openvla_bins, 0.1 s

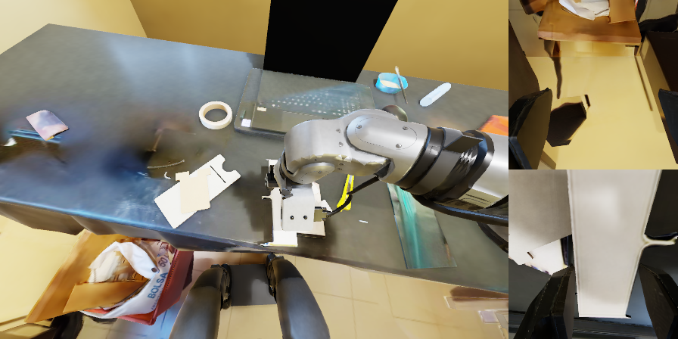R 60 35 349, -4 32 95, -100 2 -5, 46. L -470 215 250, -38 37 85, -15 88 -45, 78. Camera 381, 5 -45 -89

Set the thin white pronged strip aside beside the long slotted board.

124 128 128 127 134 140 110 128 128 128 128 128 128 255
